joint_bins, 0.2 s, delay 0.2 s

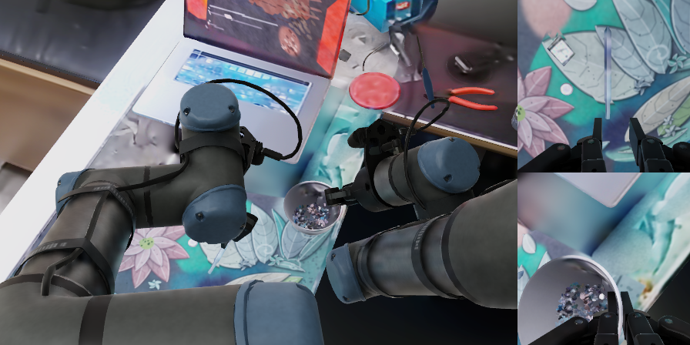R joints -79 -105 -137 3 104 6, 515 -167 63, 45 34 -83, 21 -94 -27, 6. L joints -93 -96 -121 -52 91 30, 453 48 91, 1 2 -100, -55 -83 -2, 26. Camera -106 61 982, 60 -9 -79, -14 -99 0

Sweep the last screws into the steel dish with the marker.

129 121 127 136 128 128 0 128 133 130 121 128 128 77
